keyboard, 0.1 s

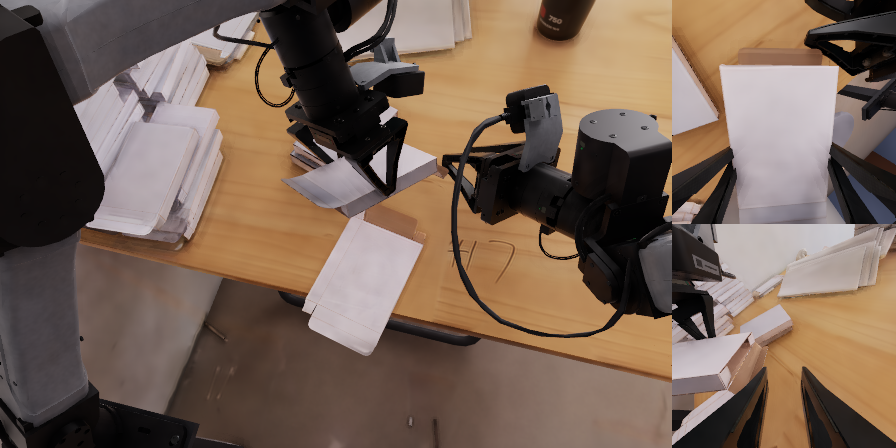R 104 480 331, -61 36 70, 79 37 49, 36. L -17 443 298, 27 90 -34, 61 -43 -66, 86. Camera 558, -9 88 46, 100 10 0

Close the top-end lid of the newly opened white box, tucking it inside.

R> a1 f3 s2 k2 e1 j2 L> x3
